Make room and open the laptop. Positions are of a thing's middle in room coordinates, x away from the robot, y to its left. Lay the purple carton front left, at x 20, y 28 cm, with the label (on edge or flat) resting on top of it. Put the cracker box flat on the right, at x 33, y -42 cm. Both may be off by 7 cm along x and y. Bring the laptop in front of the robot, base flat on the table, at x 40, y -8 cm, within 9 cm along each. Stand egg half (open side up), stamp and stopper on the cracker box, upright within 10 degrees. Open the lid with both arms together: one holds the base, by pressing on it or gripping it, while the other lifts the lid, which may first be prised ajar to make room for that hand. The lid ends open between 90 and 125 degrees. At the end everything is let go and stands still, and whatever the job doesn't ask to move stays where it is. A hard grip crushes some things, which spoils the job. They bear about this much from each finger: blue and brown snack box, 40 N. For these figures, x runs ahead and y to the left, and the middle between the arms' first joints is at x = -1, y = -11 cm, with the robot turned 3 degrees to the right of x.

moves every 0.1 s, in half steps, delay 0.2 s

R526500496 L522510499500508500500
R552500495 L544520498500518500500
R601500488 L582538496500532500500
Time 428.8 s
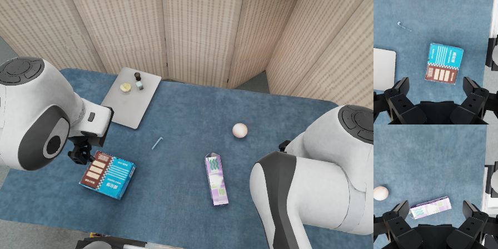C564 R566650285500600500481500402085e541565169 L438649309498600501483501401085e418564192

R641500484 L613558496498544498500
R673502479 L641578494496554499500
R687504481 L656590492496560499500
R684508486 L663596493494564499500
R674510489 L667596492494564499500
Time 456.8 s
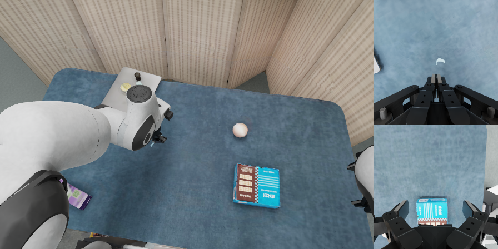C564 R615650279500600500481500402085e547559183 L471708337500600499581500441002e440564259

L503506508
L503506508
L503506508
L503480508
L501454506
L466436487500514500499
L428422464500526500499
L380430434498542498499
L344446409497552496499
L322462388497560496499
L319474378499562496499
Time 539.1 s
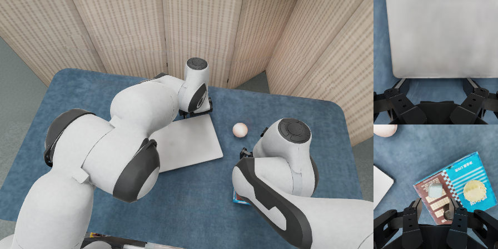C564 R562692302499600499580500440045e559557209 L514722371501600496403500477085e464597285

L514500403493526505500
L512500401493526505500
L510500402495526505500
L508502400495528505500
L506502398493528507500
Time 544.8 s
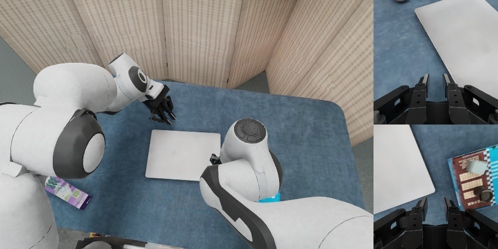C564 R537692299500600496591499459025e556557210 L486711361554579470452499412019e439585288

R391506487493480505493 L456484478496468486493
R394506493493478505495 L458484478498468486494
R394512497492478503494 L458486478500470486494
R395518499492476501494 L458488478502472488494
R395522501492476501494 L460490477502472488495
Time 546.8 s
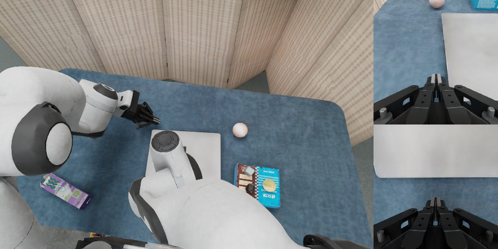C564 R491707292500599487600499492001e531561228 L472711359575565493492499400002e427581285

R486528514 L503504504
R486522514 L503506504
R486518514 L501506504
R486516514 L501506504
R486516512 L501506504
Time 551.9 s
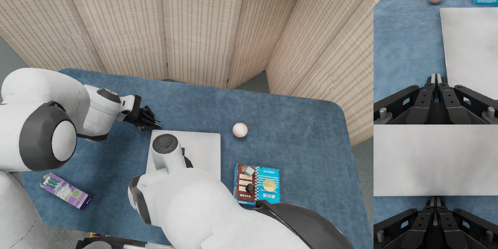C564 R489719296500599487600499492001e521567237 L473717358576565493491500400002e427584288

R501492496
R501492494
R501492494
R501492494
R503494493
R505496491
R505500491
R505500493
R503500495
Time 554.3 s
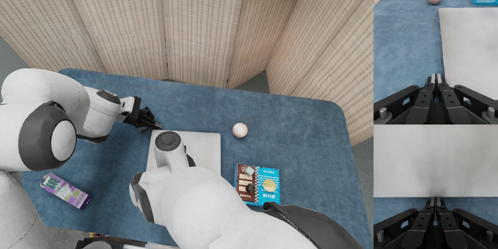C564 R490717297498599487600501492001e523567236 L473718357577564493491500400002e427584288

R500516555 L497496478
R500506555 L497496478
R500494555 L497496478
R500482557 L497496478
R500472557 L497496478
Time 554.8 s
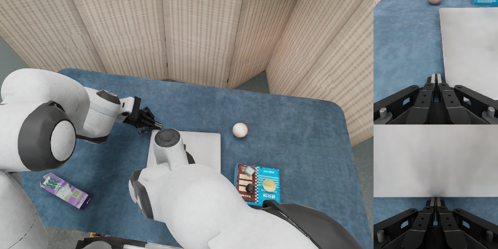C564 R490717297499599485600500492001e523567237 L473718357577564494492501400002e427584288

R498462559508500499499 L497498480
R499452561510500499499 L497498480
R499444563520500499499 L497498480
R499440565530502498499 L497498480
R499440567540502498499 L497500480
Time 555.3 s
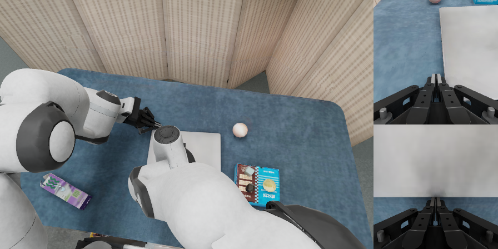C564 R490715297499599483600499493001e524566236 L473717356576564495492501400002e427583287

R499438567548502499499 L497500482
R499438567553502501499 L497500482
R499438567555502502499 L497502482
R497438567549502503499 L500502484
R497438567543502506499 L500502484
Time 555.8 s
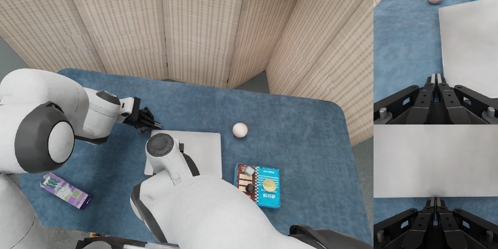C564 R490708298504600499600496494001e529562229 L473717356576565495493501400002e427583287

R498440569531502506499 L500502484
R498440569523502507499 L500502484
R497452565517502506499 L500502484
R497464561515502504499 L500502484
R497480551512502502499 L500502484
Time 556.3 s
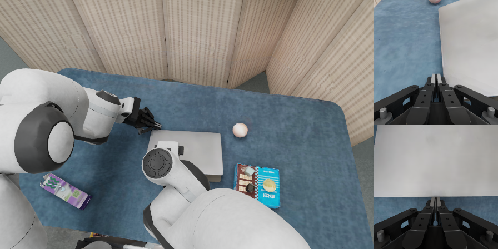C564 R491700300503599514600498493001e536559224 L473717356576565495493501400002e427582287

R496492543510502503499 L500502484
R495500535510502501499 L490492499
R494504529510502501499 L480482513
R494504529510502501499 L450466515
R494504529510502503499 L420450520
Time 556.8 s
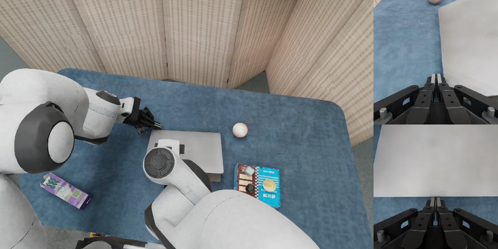C564 R491699301502599516600499493001e538559222 L473717356576565495492501400002e426582286

R494504529508502503499 L399442502
R494504529508502501499 L395436487
R494502529508502501499 L421446445
R494502529508502501499 L451460410
R494502529506500501499 L475472384
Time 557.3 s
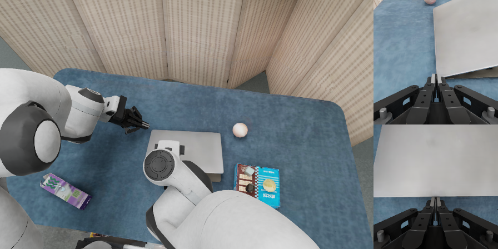C564 R491699300502599517600499493001e538559222 L459711353576564493491500400002e422578283

R494502529506500501499 L486478373
R494502529506500501499 L486480375
R494502529506500501499 L481480383505496503499
R494502529506500501499 L479482394507494503499
R494502529506500501499 L478484400508492503499
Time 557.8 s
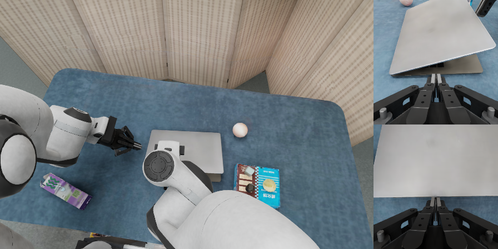C564 R491699300502598517600499492001e538559222 L455710326577563489488497401002e421569271

R494502529506500501499 L481504436508492503499
R494502529506500501499 L484522470508492503499
R494502529506500501499 L487520510508494503499
R494502529506500501499 L491512536506494501499
R494502529506500501499 L491506552506494501499
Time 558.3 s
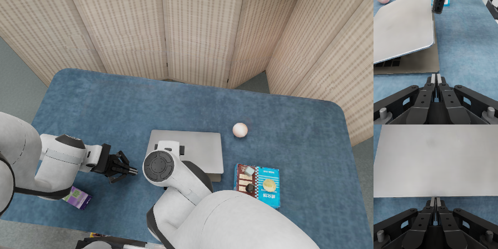C564 R491699300502598517600499492001e538559222 L453711303576564490489498401002e421564261

R494502529506500501499 L492504556506494501499
R494502529506500501499 L492504556506494501499
R494502529506500501499 L492504556504494501499
R494502529506500501499 L491504552
R494502529506500501499 L494504541
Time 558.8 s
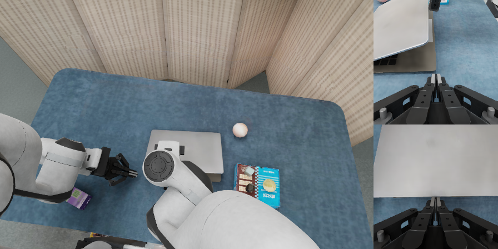C564 R491699300502598517600499492001e538559222 L452712303576564491490499401002e421564261

R494502529506500501499 L496506527
R494502529506500501499 L498508512
R494502529506500501499 L500506502
R494502529506500501499
R494502529506500501499 L502498498
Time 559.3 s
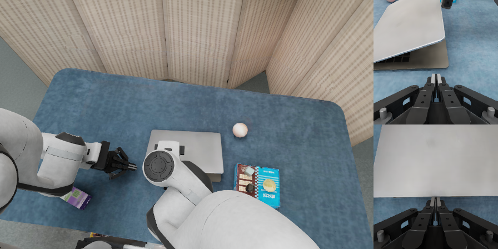C564 R491699300502598517600499492001e538559222 L451712309576565494491501400002e420565263

R494502529506500501499 L502494498
R494502529506500501499 L502492500
R494502529506500501499 L502492500
R494502529506500501499 L502492500
R494502529506500501499 L502492500
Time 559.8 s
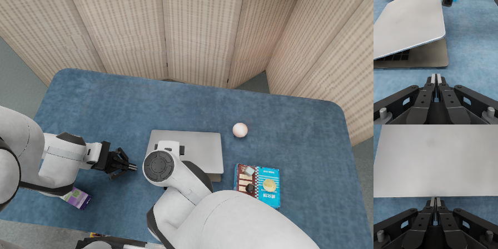C564 R491699300502598517600499492001e538559222 L451713309576565493492500400002e420566264

R494502529506500501499 L502492498
R494502529506500501499 L504492497
R494502529506500501499 L520492497
R494502529506500501499 L538492495
R494502529506500501499 L554494494
R494502529506500501499 L563496491
R494502529506500501499 L563498487
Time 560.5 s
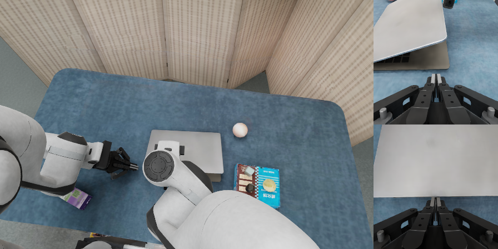C564 R491699300502598517600499492001e538559222 L454713309576564493492500400002e421565264

R494502529506500501499 L558500484
R494502529506500501499 L538508484
R494502529506500501499 L520516485501500506499
R494502529506500501499 L504520485503500506499
R494502529506500501499 L496524488
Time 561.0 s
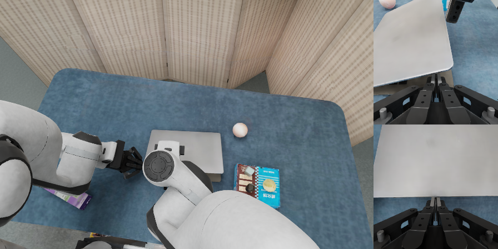C564 R491699300502598517600499492001e538559222 L465712309577563493491500400002e425565265

R494502529506500501499 L494528489
R494502529506500501499 L496532488
R495494539506500501499 L496538486
R497484547506500501499 L496542486
R497474553506500501499 L496540486
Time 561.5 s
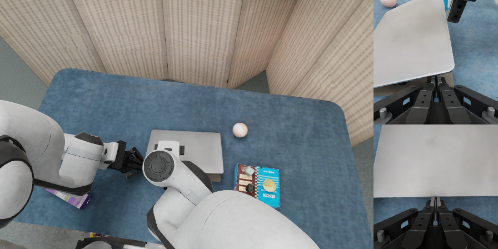C564 R491699300502598517600499492001e538559222 L466713309577563494493499400002e425566265

R496464559506500501499 L496534488
R497454565506500501499 L499528492
R499448567 L497524496
R504444568 L497524496
R506442568 L497524496
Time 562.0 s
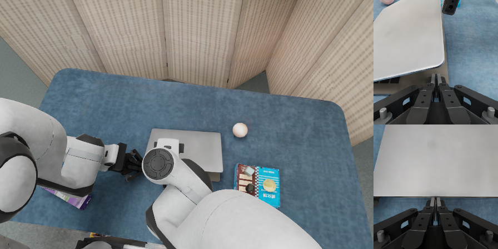C564 R490697302502598518600500492001e538558222 L465715308577564494493499400002e425567267

R506442570 L499522496
R506444572 L499520496
R507446576 L499520496
R507448578 L499520496
R508450584 L499520496
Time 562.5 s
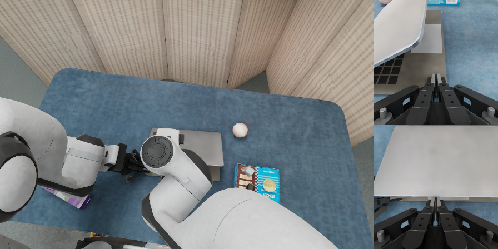C564 R490689307502598518600500492001e542558220 L465716308577564494492500400002e425567267

R506452586 L499520496
R507456590 L499520496
R507460594 L499520496
R508468596 L499520496
R508474596500498498499 L499520496
